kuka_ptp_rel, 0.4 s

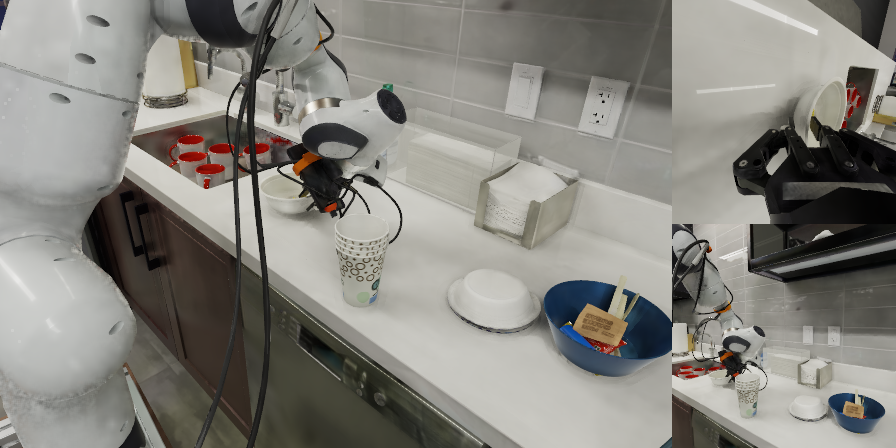R joints 11 25 13 -114 54 137 -24, 540 354 44, -8 64 -76, -7 76 65, 32. Camera 13 -455 539, 52 69 -50, 80 -60 0

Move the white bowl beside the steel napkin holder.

PTP_REL {A1 0.31, A2 0.79, A3 0.22, A4 0.32, A5 0.28, A6 0.66, A7 -0.18}
GRIP(31.7)
